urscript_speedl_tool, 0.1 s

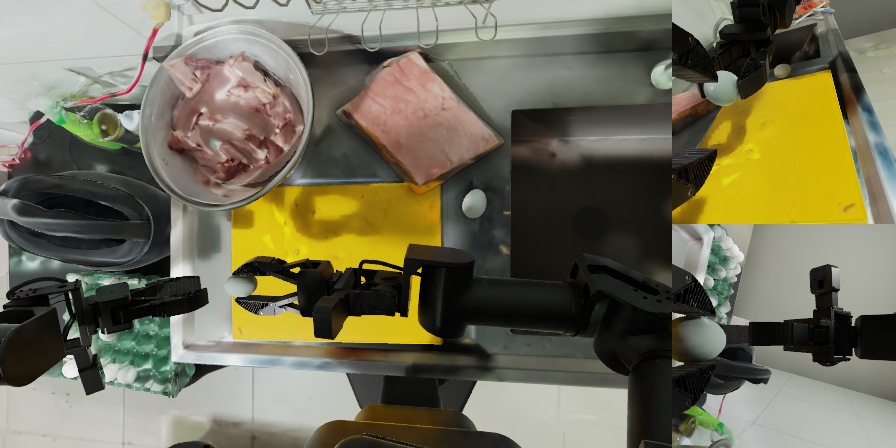R -281 717 -108, -100 8 1, -1 -24 97, 41. L -356 709 -117, 81 57 15, -59 79 17, 61. Camera 1081, -16 99 0, 99 16 0

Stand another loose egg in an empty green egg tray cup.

speedl(in_tool([0.000, 0.000, 0.000, 0.00, 0.00, 0.00]), a=5) # right
rq_move(170) # right
speedl(in_tool([-0.002, -0.004, 0.000, -0.02, 0.01, -0.05]), a=5) # left
rq_move(104) # left
